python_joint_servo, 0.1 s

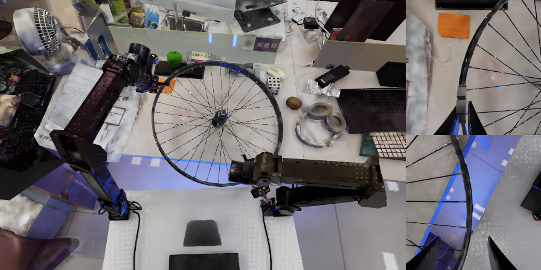R joints 76 59 44 -75 18 144, 85 -181 99, 28 -6 -96, -89 -40 -23, 52. L joints -18 98 101 -63 -4 -8, 405 173 229, 46 -10 -88, -17 -99 2, 8. Camera -162 -8 896, 47 0 -88, -3 -100 -1
right.servo_j([1.327, 1.034, 0.760, -1.301, 0.318, 2.513])
right.gripper.move(0.052)
left.servo_j([-0.322, 1.718, 1.764, -1.091, -0.064, -0.148])
left.gripper.move(0.008)

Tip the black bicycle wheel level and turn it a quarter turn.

right.servo_j([1.329, 1.041, 0.762, -1.313, 0.322, 2.520])
left.servo_j([-0.307, 1.734, 1.777, -1.119, -0.075, -0.125])
left.gripper.move(0.000)
